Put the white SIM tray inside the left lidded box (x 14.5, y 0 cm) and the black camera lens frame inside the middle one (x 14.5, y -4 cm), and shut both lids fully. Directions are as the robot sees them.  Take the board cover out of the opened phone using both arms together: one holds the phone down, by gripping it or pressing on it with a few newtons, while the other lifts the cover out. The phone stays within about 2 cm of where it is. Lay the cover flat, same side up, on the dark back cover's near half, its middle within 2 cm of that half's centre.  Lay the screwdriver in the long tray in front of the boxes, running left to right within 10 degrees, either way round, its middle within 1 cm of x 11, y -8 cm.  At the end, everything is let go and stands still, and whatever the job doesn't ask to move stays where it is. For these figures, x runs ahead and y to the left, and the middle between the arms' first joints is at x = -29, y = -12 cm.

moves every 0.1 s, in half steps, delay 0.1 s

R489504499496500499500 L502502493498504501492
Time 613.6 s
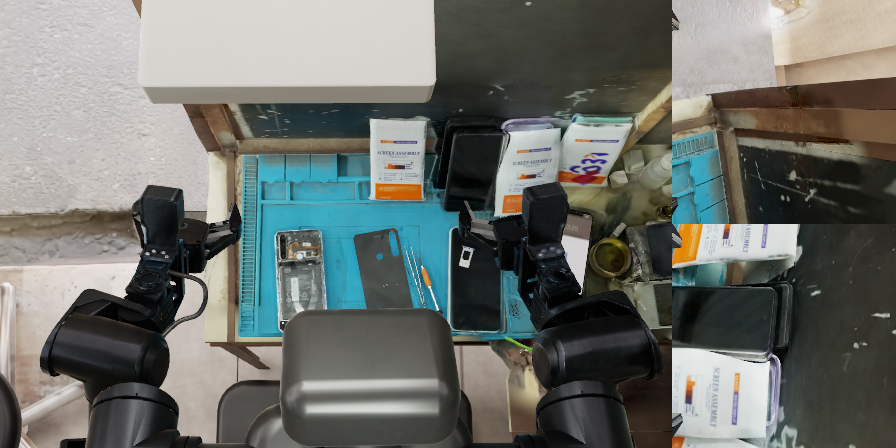C577 R560790324484558580598504517107e577785213 L453791323515558580599498483107e432784212

R478508495493502498500 L507504488497508503492
R453510494487502499493 L512510474493516506480
R433516491481502499493 L517516464489524507484e434476493
R456508497485502498494e542502565 L510512475493516506490e443478494
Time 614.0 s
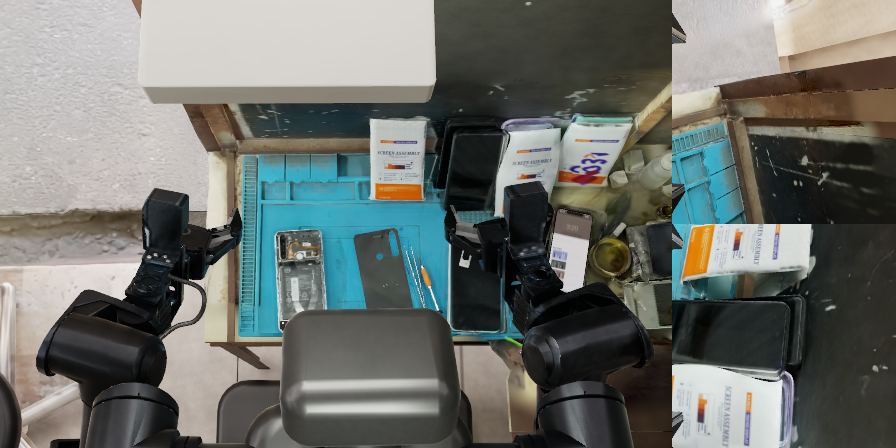C577 R553792322485563576599504516104e575786217 L456792319521561576597499474091e428783211

R462514496480504495493e535504578 L498512478494512508480
R448520491474506495495e505506583 L514514467492520508482
R435522488472504495500e494506578 L514514465492522510487e435466498
R422526487470504496494e579480589 L517516462492522510479e428460500
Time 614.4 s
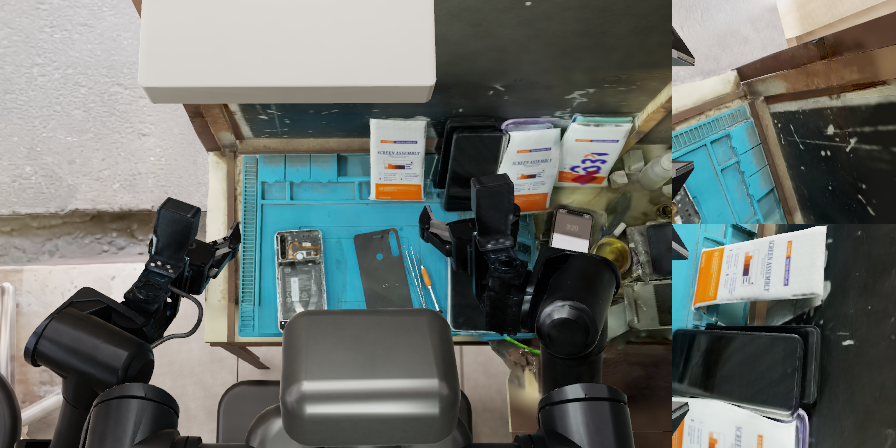C577 R544796320489572568599504513096e583785230 L459795313528567569592502460068e416778211

R415528485469502494495e685422637 L511518464492522510482
R434538478472498487500e704372672 L514516465492522510488
R447540479473500484494e654344699 L517516464492524510479
R454544481471502483495e588334708 L521516461495526512481e430446518
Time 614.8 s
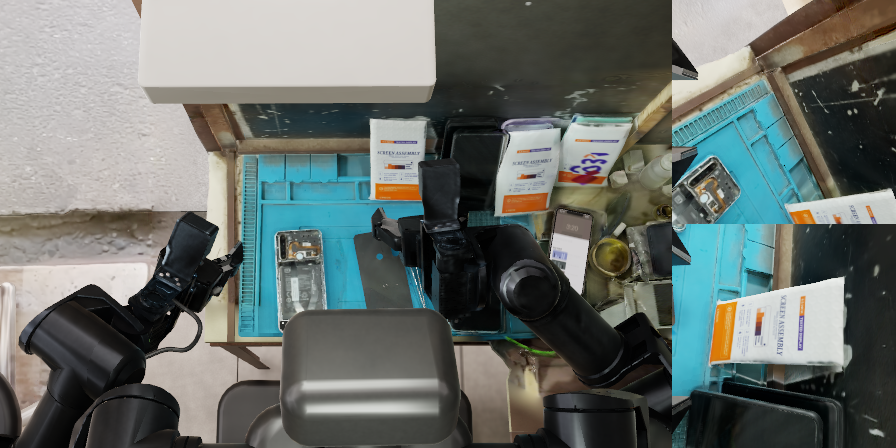C577 R526798317487583555599508511090e601773253 L462798306533573560584506446044e404770213

R462540489473504482500e528356685 L517514464495522512488e429442521
R460538496475506482494e483378664 L515520461493522512481
R451530503477506485495e448410634 L518518466497524511483
R446516506485500490500 L522514465497524511488
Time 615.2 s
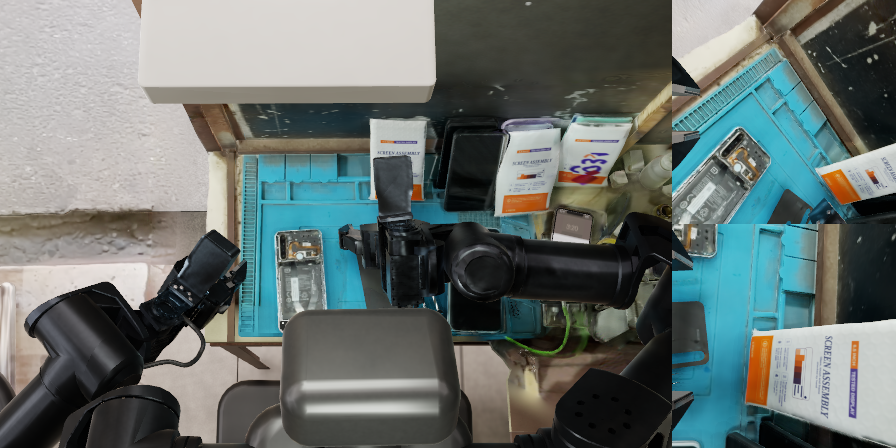C577 R516807313495593536600503506084e603755280 L465801299536577553574512433018e393762218

R438512502484498494500 L534518464497526511489e466468550
R432520493478502495500e424486551 L544518470499528513491e472478567
R439518495482502496500 L538520473499524511495
R441520497481500499500 L550520477501524510500
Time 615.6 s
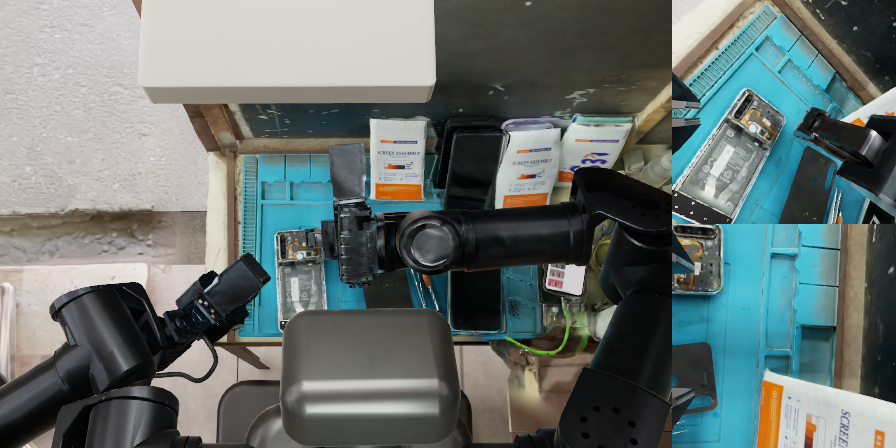C577 R505810312498597524600500506083e592750291 L471805293538580546561515423006e389758227

R443524496479500499495e438484531 L555522479503524510500
R448520499481500499500e440474532 L559516482502522506500e523524564
R470510504491498496500 L536510488501514504500e509508551
R476510504493500498500 L526510497503512503494
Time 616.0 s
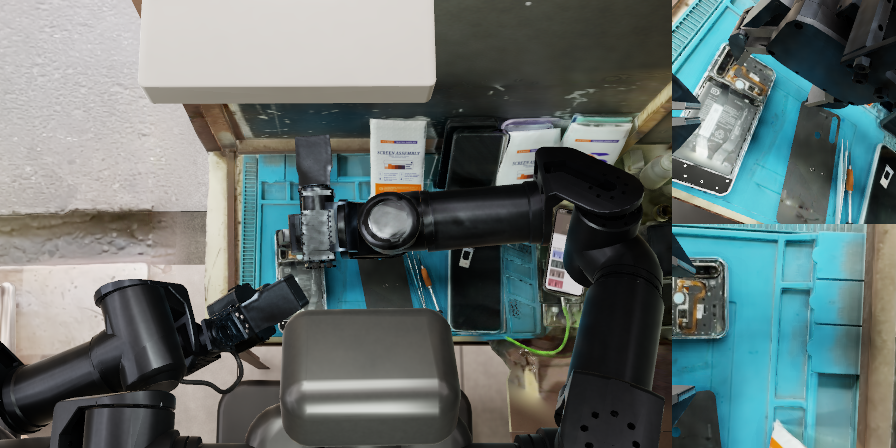C577 R494814311499599510600500506079e580748297 L482809288539583540548519414005e393763237

R477514500492500500500 L525514493501510504494
R479512497492500500500e473468522 L524514490501510504500
R482510496494500500500e475460523 L521510494501508504500e503496536
R490504509499498496500 L517510493501506502500e500490539
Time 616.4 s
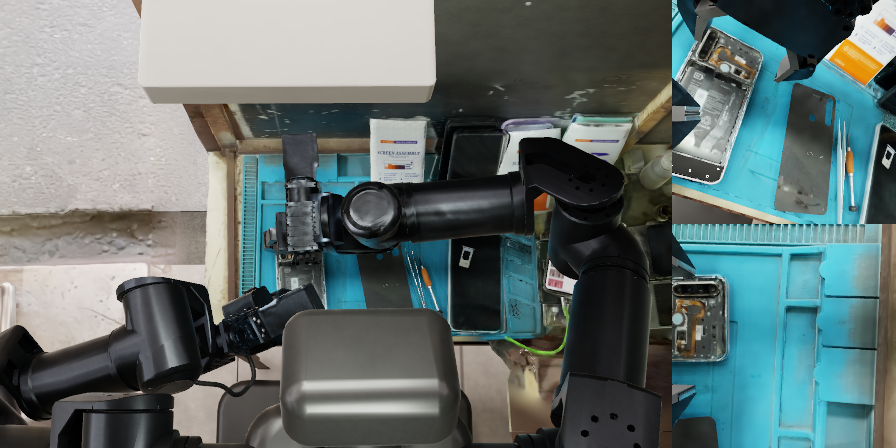C577 R490817310499600504600501505079e575745299 L486812286540583538541520411000e395765243

R491506504 L509506504502504501500
R492504502498500501500 L506504498
R494506500e487472512 L506506500501504502500
R494508500496500499500e483468515 L508508500e495486528
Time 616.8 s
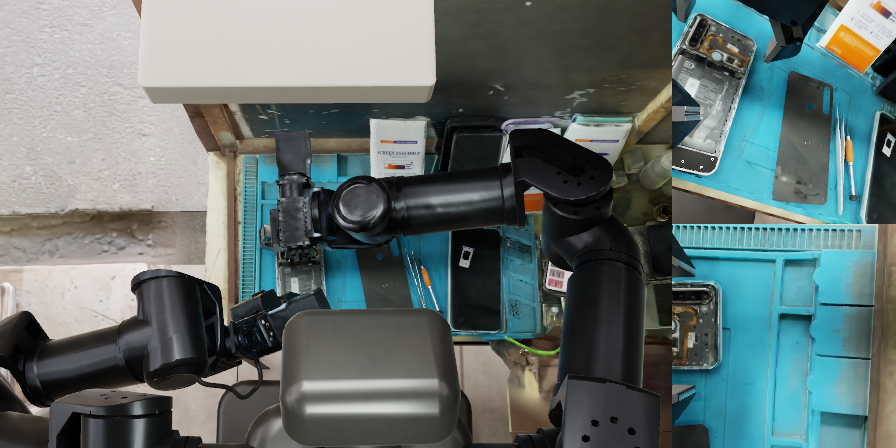C577 R488818309499600501600501505079e572742301 L488813287540583538539522411000e395764247

R497506505 L508510498e494482533
R495506503 L503508503501502502500
R496504499 L500504500
hold
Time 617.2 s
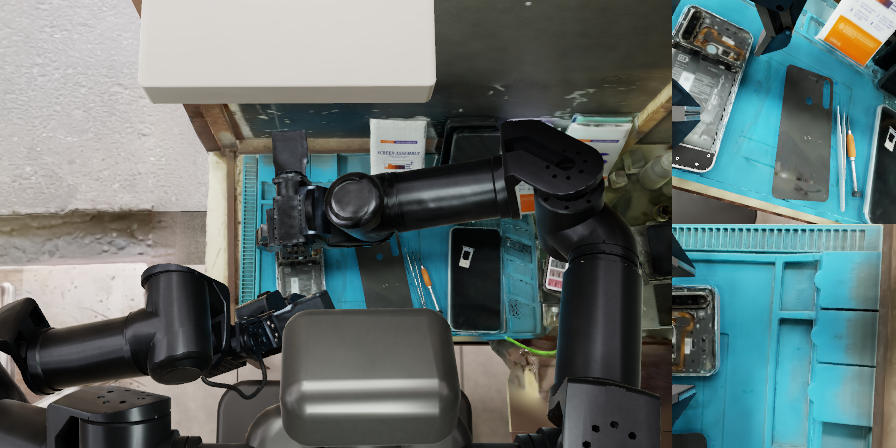C577 R488819310500600501600500505079e570740303 L489814286540584537538522410000e395762251

hold
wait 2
R499506498 L502504499
R501510498 L504508499
R501508498 L501506498
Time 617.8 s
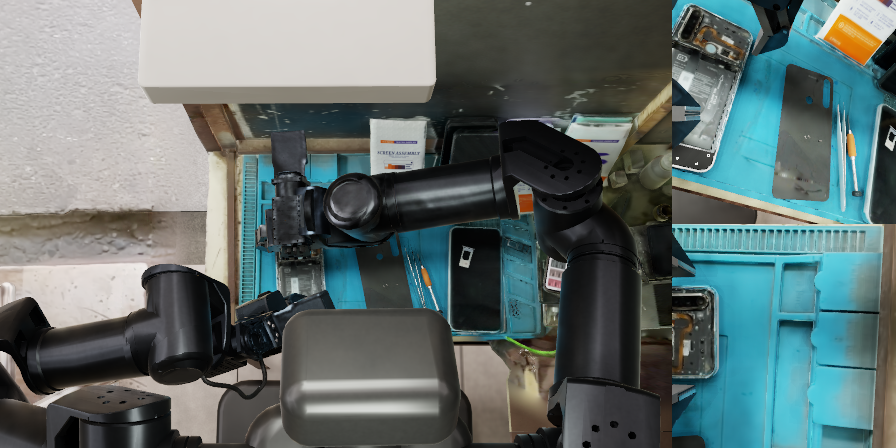C577 R488820310500600501600500506079e569740302 L489815286540584538538522410000e395762251

R501508498 L503506497e494486518
R501510496 L504508499e495484520
R501508496498500501500e497490503 L499508502
R499506498e495488505 L498506501
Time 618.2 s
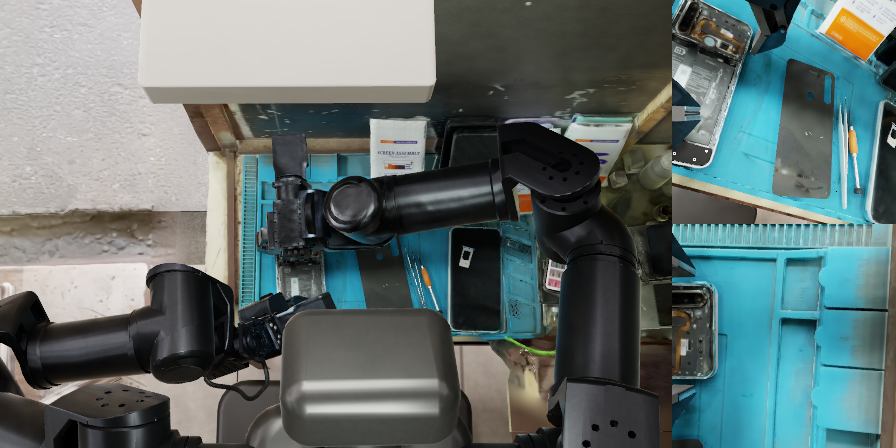C577 R488821309500600500600500506079e569740302 L490816286540584537538522410000e395761253

R502504506 L498506501
R501504504 L500506500
L500506500e497490513
L500504500e496488516
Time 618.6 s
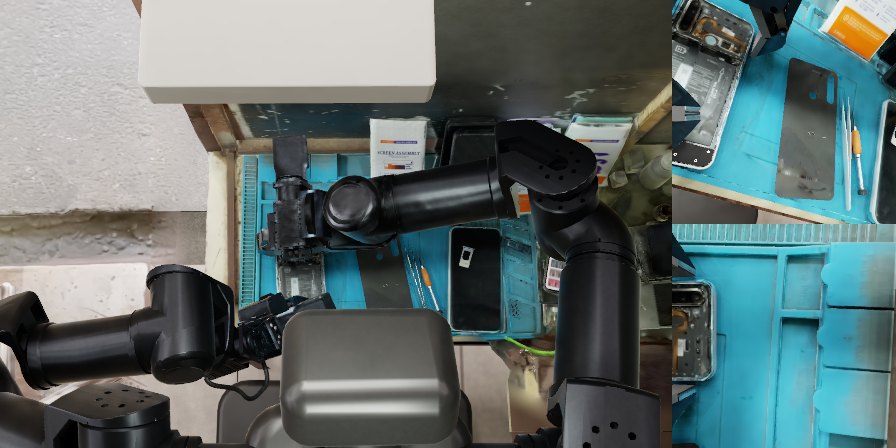C577 R488822309500600500600500506079e569739303 L490817286541583537538522410000e394760254

L497504503
L500504500
L500506500
L500506500
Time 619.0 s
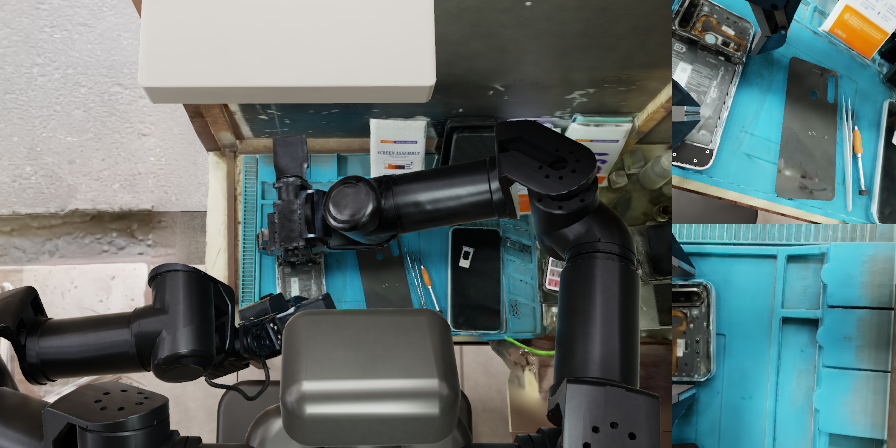C577 R488822309500600500600500506079e569739303 L490818286540583538538522410000e394759255

L499506498
L499506498
L500500500
hold
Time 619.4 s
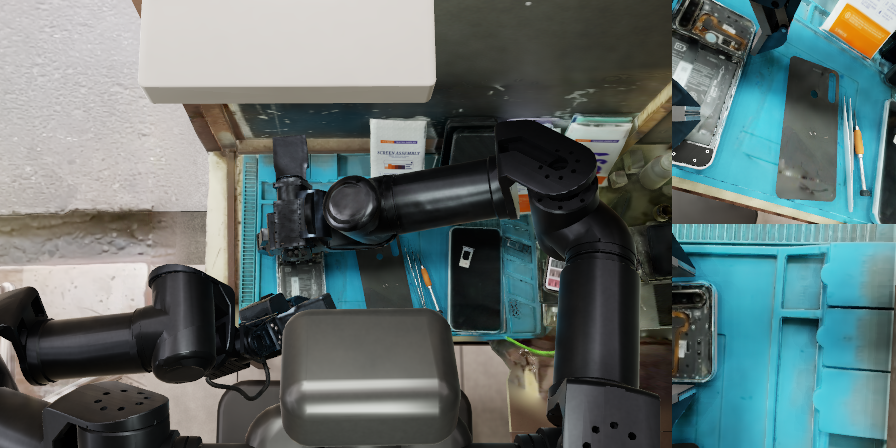C577 R488822309500600500600500506079e569739303 L490818286540584538538522410000e394759255

hold
hold
L500502500
hold
R500500500500500500479
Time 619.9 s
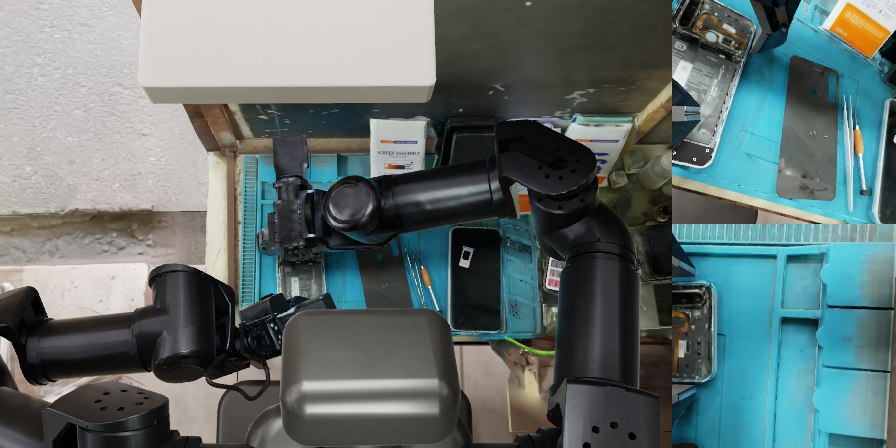C577 R488822309500600500600500506079e569739303 L490818286540584537538522410000e394759255

R500500500500500500479
R500500500500500500485
R500500500500500500490
R500500500500500500490
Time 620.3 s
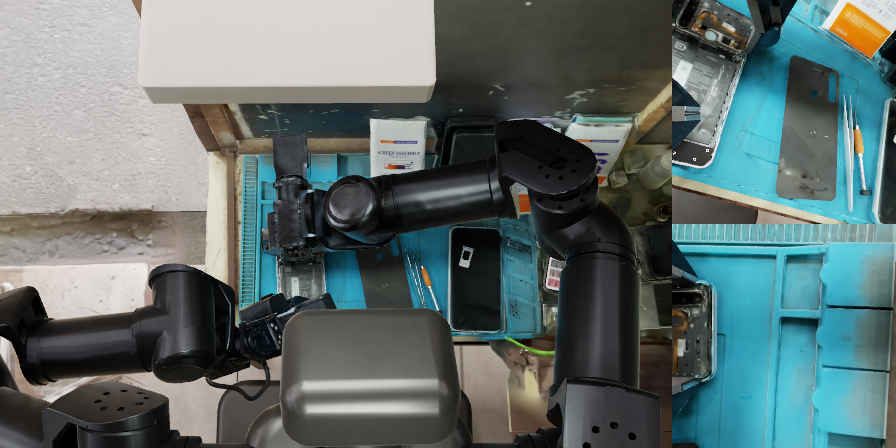C577 R488822309500600500600500506068e569739303 L490818286540584537538522410000e394759255

R500500500500500500490
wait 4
L500502500
L500504500
R500498500
R500496500
R500486500
R500478500
R504468501 Le496492509
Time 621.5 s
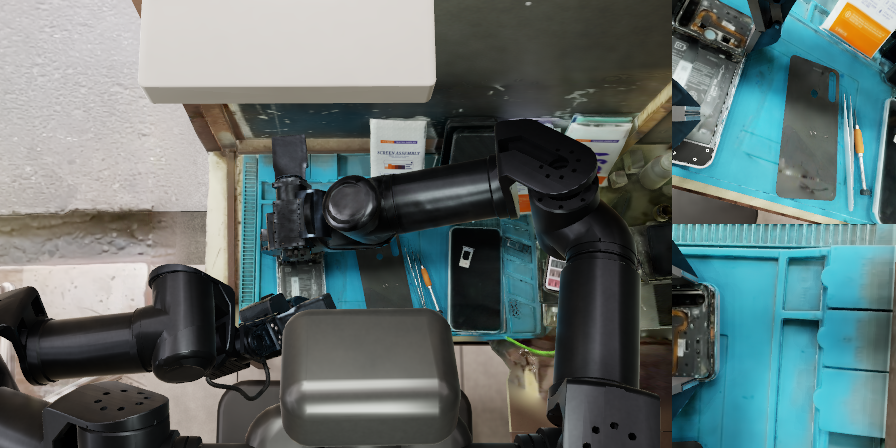C577 R488820309500600500600500506068e570738303 L490818286540584537538522410000e394759255

R510464499 Le496490509
R527470499500498500490 L498500501
R541480499500494500490
R559490497500494500490 L494486502500500500514
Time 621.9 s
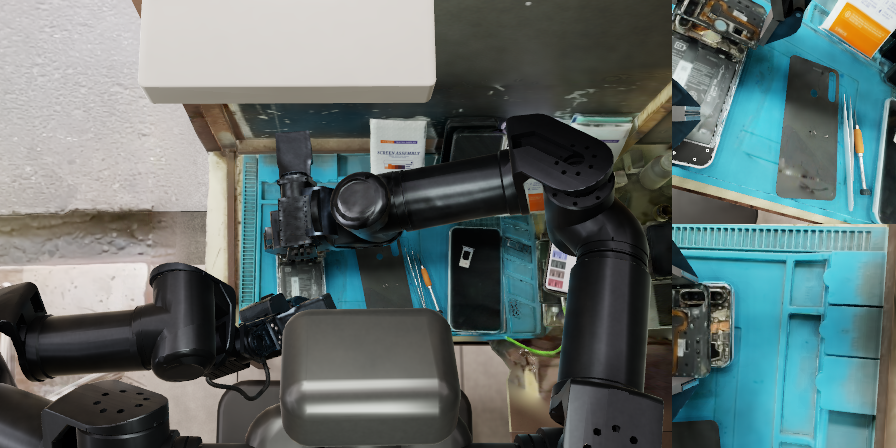C577 R492815308500600500600500508068e575736303 L490818286540584537538522410000e393757257

R569496496500492500490 L488472503501500502506
R575500493500492500490 L478462520504502509505
R573498495500492500490 L471462532505506517500
R570500490499494498490e557472489 L468464550509508525506
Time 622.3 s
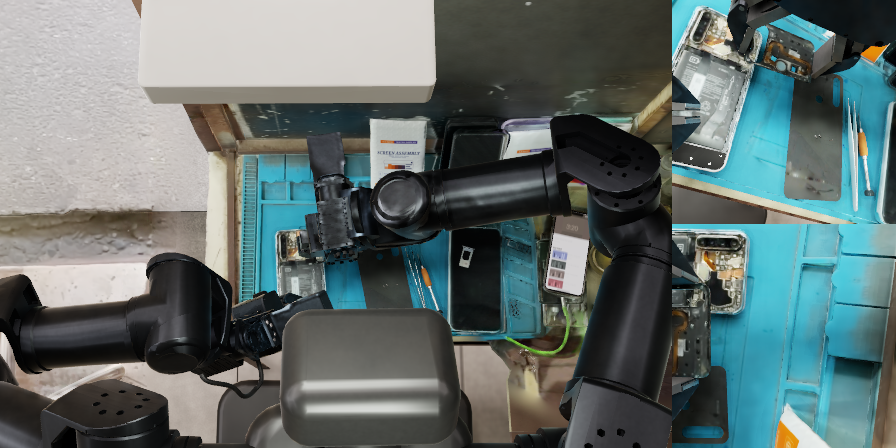C577 R505815307499600500599501515068e586733301 L485813287535587536534524409004e395756261

R567500488499494498490e552472486 L465470563510510530506e536480582
R557502473 L465474565511512534509e535462592
R548504461 L458476567514512536506
R535506443 L461478564515514535509
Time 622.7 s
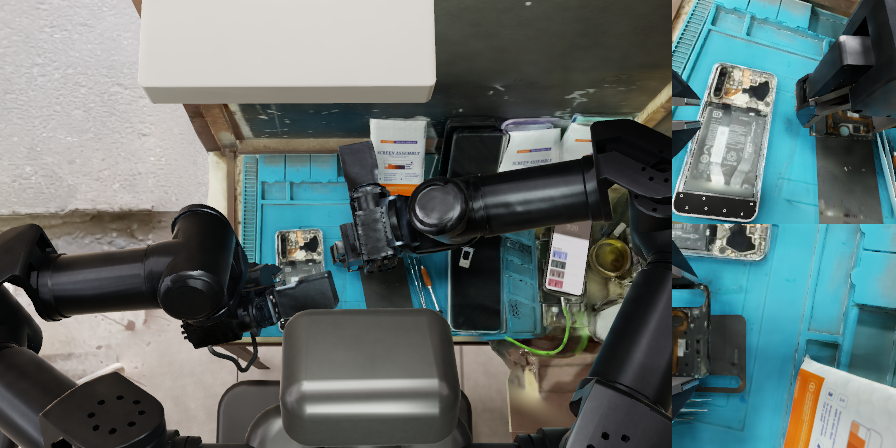C577 R515815303500600500598500517068e595730299 L478808296519590539522535409012e400752274

R530510434 L459480563515516535507
R526516433 L469488570516514531507
R525520438 L479496576517510525500
R517522456e511504493 L498510573514506515500
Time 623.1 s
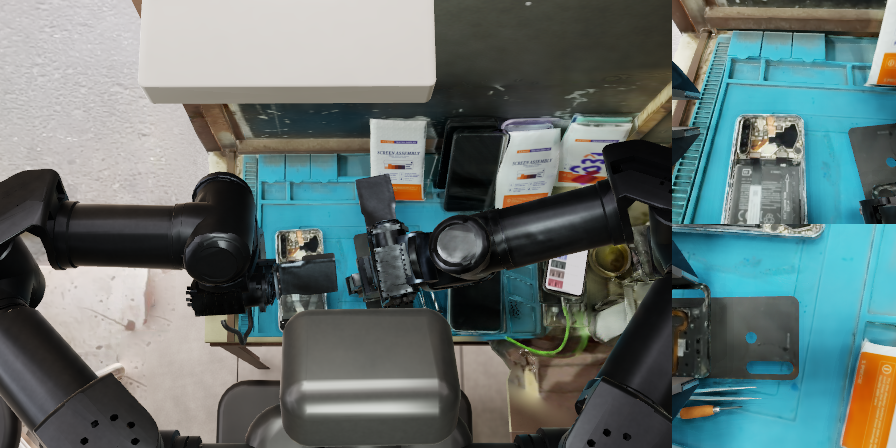C577 R521818291500600501598500517068e601732295 L471806311502588548503548412022e406739288

R511524472e500500500 L510518570512502505500
R509520485 L516522560509502502500
R503512489 L508514531e512482515
R502506491 L508518521502500501500e513474517
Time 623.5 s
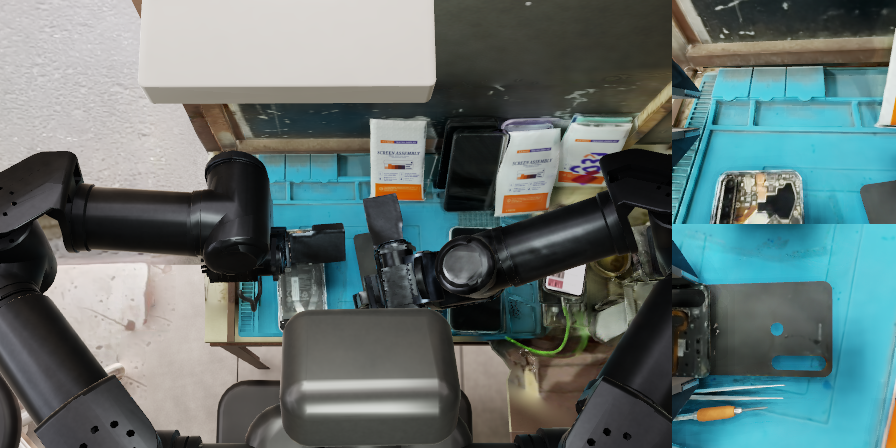C577 R523822287500600500599500517068e601733294 L474809323501584554500554416023e410736292

R500506494 L506516531507500502500
R501506496 L508516531
R501504496e493490506 L508514523
R499504498e494488508 L507510519502500499500e513470517
